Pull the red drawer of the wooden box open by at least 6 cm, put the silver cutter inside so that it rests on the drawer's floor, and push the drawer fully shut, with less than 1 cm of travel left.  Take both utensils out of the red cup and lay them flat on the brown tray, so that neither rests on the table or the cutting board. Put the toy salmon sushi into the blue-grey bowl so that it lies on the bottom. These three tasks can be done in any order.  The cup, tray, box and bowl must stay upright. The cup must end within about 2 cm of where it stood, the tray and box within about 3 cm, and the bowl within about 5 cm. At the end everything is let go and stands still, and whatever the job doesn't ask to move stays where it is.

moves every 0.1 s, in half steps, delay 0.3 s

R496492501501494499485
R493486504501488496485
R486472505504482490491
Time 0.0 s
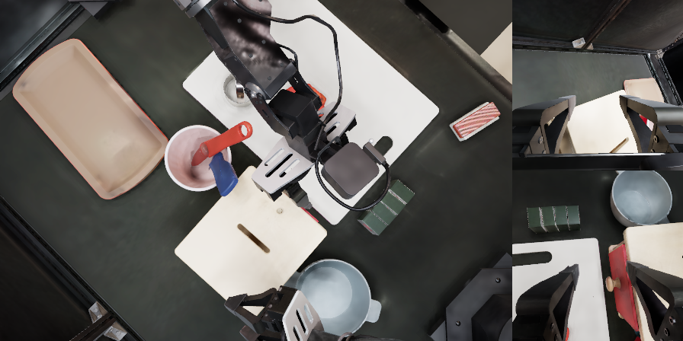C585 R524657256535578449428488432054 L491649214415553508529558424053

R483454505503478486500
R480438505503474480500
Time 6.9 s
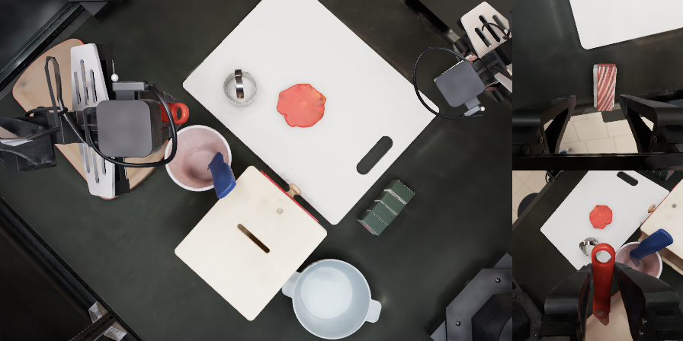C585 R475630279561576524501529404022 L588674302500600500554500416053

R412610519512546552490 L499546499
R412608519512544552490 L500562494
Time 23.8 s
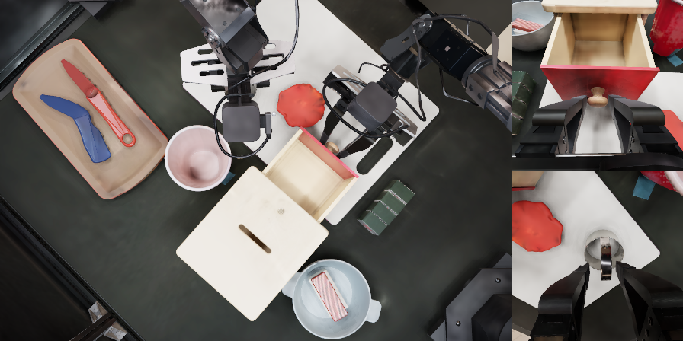C585 R496668299503600498400503492024 L530675270446557438575499434024

R494504503 L504498507
R497502500500502500477 L503498506
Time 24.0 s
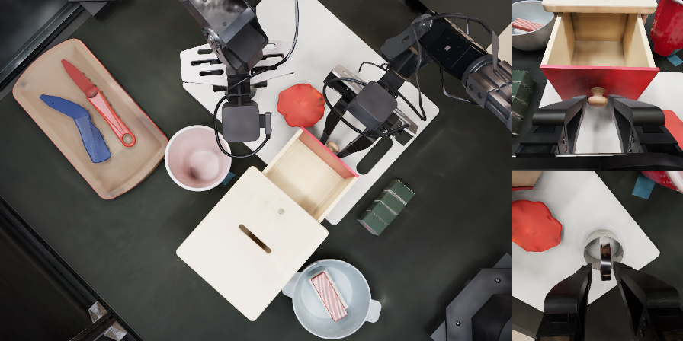C585 R495668299502600499400502492023 L530675270446557438575499434024

R497502500500502500477 L501498504
R499500499500500500490
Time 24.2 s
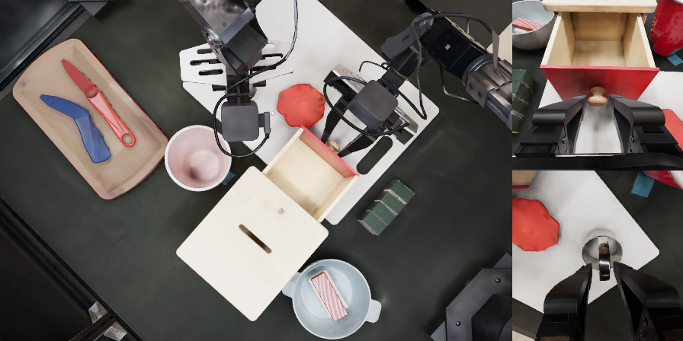C585 R495669300502600499400502492023 L530675270446557438575499434024

R499500499500500500491
R500500500500500500491
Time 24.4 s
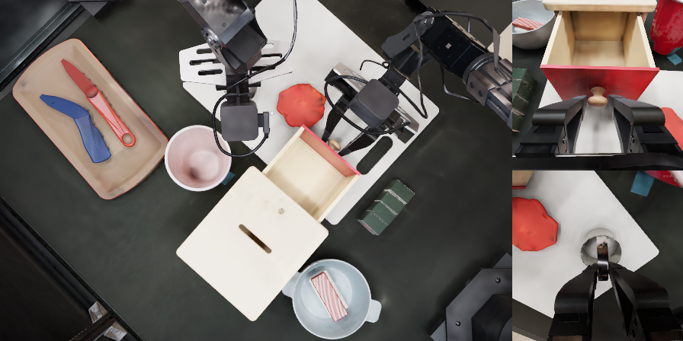C585 R495669300502600499400502492010 L531675271447557438575499434024

R500500500500500500491
hold
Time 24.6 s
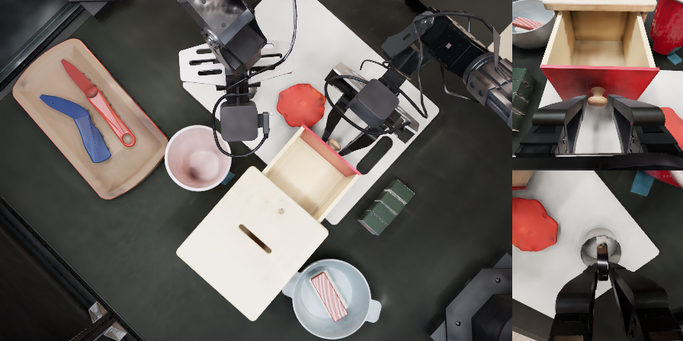C585 R495669300502600499400502492010 L531675271447557438575499434024

hold
R504478493500504500491
R510454485500506500491
R529416458497518500491
R548388434496526499491
R556378420496530499491
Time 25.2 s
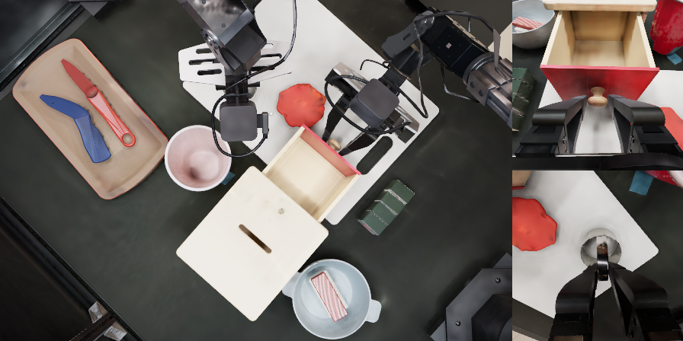C585 R494667300500600501400500494010 L531675271447557438575499434024

R555376416499532499491
R558386413499534499491
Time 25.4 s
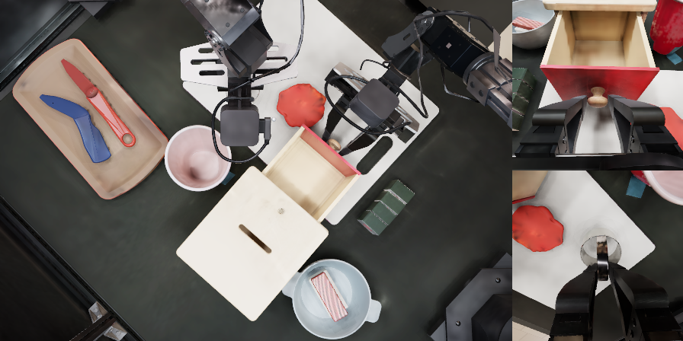C585 R498659295501600500400501502010 L531675271447557438575499434024

R561392407497534497491
R571442398496534499491
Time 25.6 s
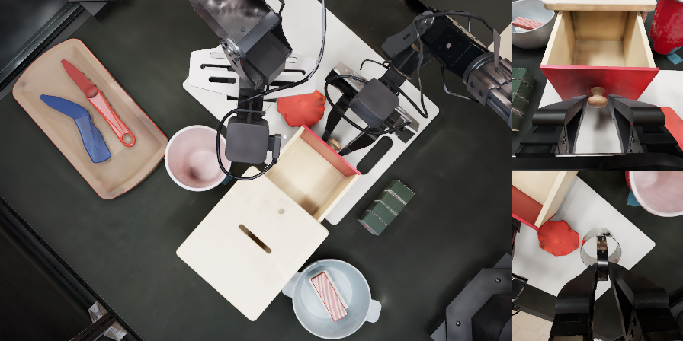C585 R501651290500600500400500509010 L531675271447557438575499434024

R578490388496534499491
R563514407496526499491
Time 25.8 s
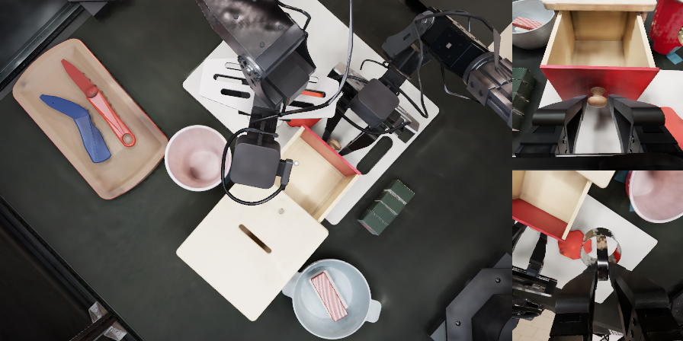C585 R507640280500600500402500522010 L531675271447557438575499434024

R545512431497518497491
R525496462497510497491
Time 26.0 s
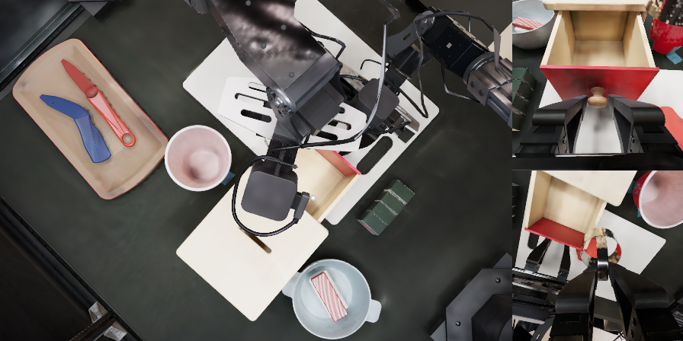C585 R512639273500600500405500530010 L531675271447557438575499434024

R512486483496504496491
R507478496494500497491
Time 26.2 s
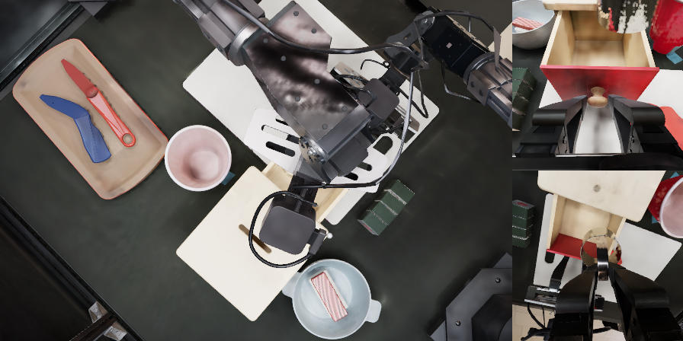C585 R518643264500600501408500538010 L531675271447557438575499434024

R506476497494500497491
R504476499
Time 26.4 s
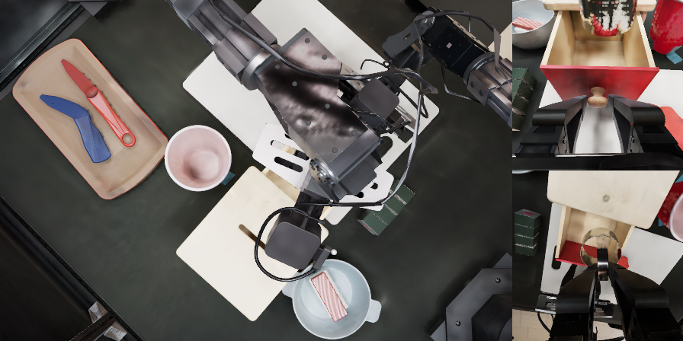C585 R519644262499600501408499540010 L531675271447557438575499434024

R506478500
R503482500
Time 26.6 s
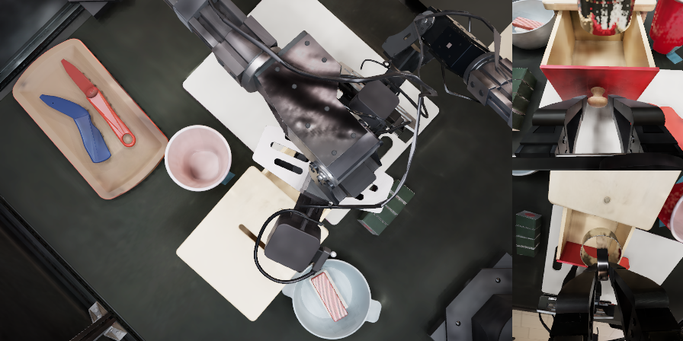C585 R519644262500600501408499540010 L531675271447557438575499434024

R504484501
R504488501
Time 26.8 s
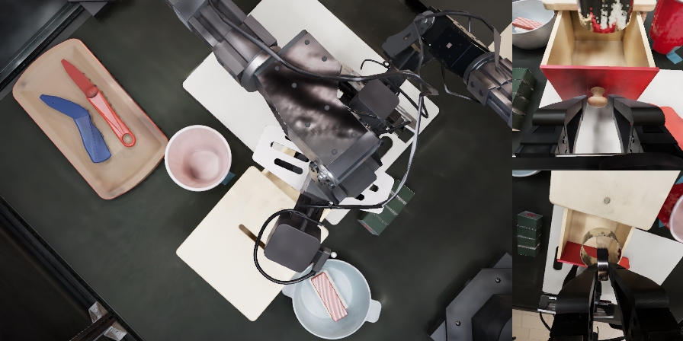C585 R519643262500600500408500540010 L531675271447557438575499434024

R504488501
R503490503
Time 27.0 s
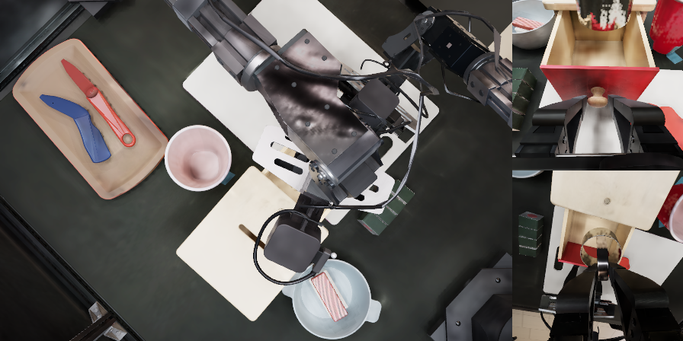C585 R519643261500600500408500540010 L531675271447557438575499434024

R503492503
R501492501
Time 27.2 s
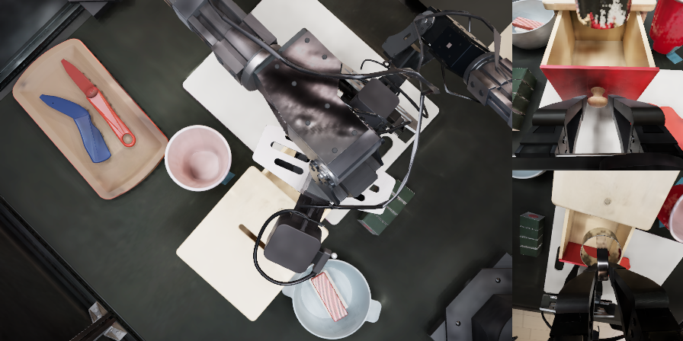C585 R519642261500600500408500540010 L531675271447557438575499434024

R500492500
R500494500
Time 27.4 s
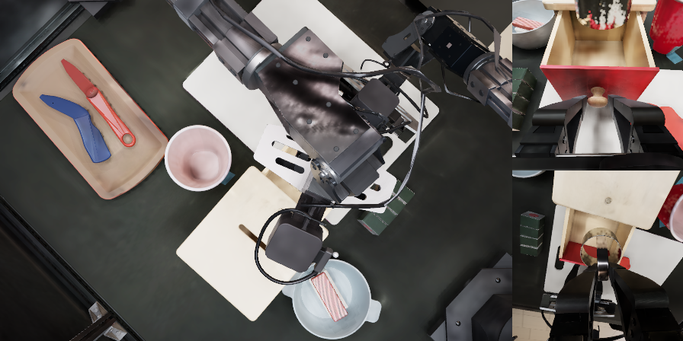C585 R519642262500600499408500540010 L531675271447557438575499434024

R500496500
hold
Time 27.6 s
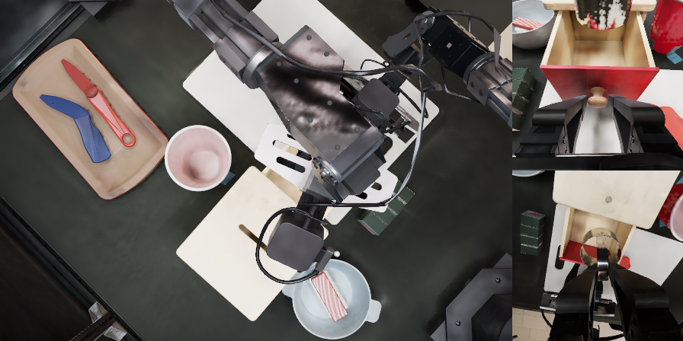C585 R520642262500600499408500540010 L531675271447557438575499434024

hold
hold
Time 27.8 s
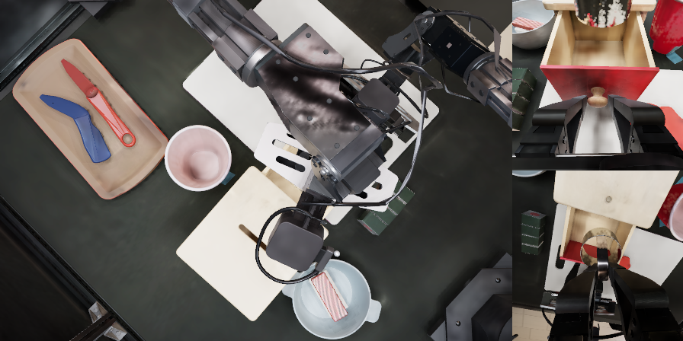C585 R520641262500600499408501540010 L531675271447557438575499434024

hold
R500522500
R500544500
R500582503
R499606504
